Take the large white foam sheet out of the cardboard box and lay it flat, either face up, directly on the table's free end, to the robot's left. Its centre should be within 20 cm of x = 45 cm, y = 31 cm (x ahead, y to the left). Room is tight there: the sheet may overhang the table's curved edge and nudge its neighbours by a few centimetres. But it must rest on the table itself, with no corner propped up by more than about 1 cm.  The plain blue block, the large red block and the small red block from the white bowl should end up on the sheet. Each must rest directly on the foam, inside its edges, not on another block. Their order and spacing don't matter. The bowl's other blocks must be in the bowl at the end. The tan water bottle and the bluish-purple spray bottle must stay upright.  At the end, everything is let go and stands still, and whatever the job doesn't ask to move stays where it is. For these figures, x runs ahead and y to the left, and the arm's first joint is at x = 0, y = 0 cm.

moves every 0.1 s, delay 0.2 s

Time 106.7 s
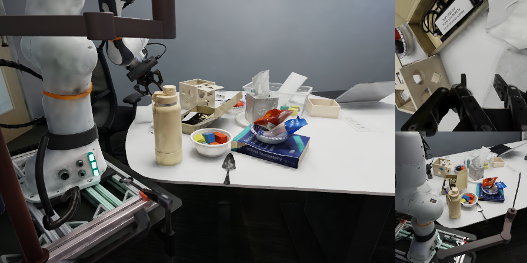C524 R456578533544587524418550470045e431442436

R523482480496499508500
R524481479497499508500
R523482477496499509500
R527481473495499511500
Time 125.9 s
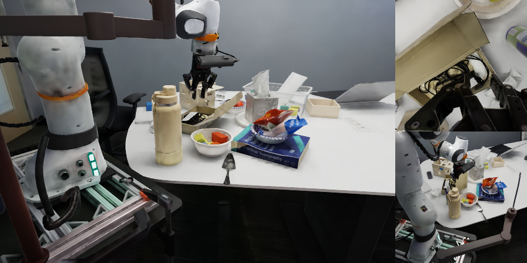C524 R502570490491599513411498455035e433437420

R526493467497491501500
R521494474498492502500
R522495473498492502500
R524497472497491502500
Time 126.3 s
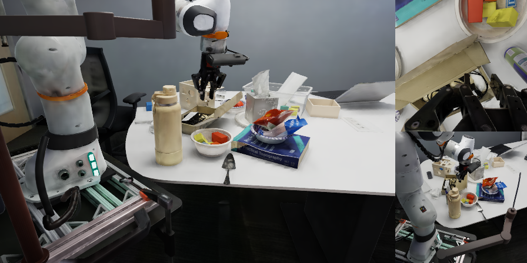C524 R510568482491599509412497452035e434437419

R527499469497490502500
R522501476498491502500
R518512477499492503500
R515521477499492503500
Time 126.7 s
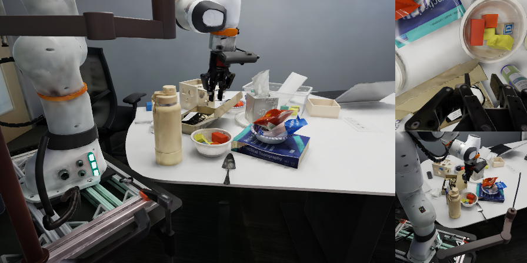C524 R518567472492600505416496447035e437438418

R513527477499492503500
R511523484500494502500
R506523492501495502500
R502523497501496501500
